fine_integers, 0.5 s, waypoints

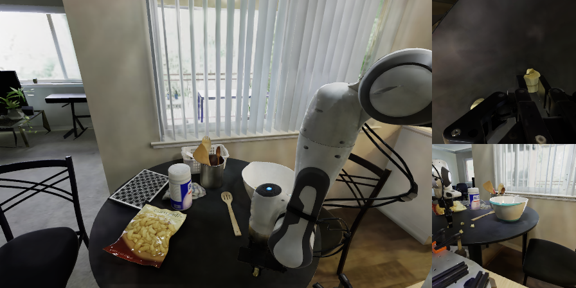R 323 239 37, 0 -1 -100, 54 84 0, 17. Camera -89 521 736, 87 -26 -42, -28 -96 2
32321,23904,3714,8850,30086,-100,1748

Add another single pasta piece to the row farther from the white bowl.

33078,24643,1572,8868,30059,-87,337
